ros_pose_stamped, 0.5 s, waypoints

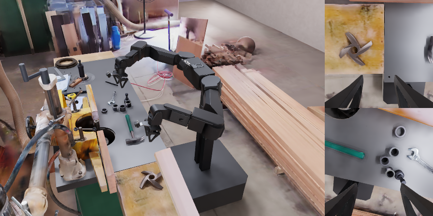R 602 -222 245, 13 4 -99, 26 -97 0, 68. L 574 378 227, 26 -1 -97, 0 -100 1, 50. Base. Camera 912 1540 1249, -28 -78 -56, -94 34 0
right_pose: {position: {x: 0.6019, y: -0.2219, z: 0.2451}, orientation: {x: -0.989, y: -0.130, z: -0.068, w: 0.009}}
right_gripper: {position: 0.0681}
left_pose: {position: {x: 0.5740, y: 0.3783, z: 0.2271}, orientation: {x: 0.992, y: 0.002, z: 0.129, w: 0.004}}
left_gripper: {position: 0.0502}
base: {forward: 0.0000, left: 0.0000, turn_left: 0.000}

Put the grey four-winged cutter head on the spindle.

right_pose: {position: {x: 0.6010, y: -0.2225, z: 0.2454}, orientation: {x: -0.989, y: -0.131, z: -0.070, w: 0.011}}
right_gripper: {position: 0.0673}
left_pose: {position: {x: 0.5735, y: 0.3789, z: 0.2276}, orientation: {x: 0.992, y: 0.002, z: 0.130, w: 0.004}}
left_gripper: {position: 0.0494}
base: {forward: 0.0247, left: -0.0058, turn_left: -0.001}
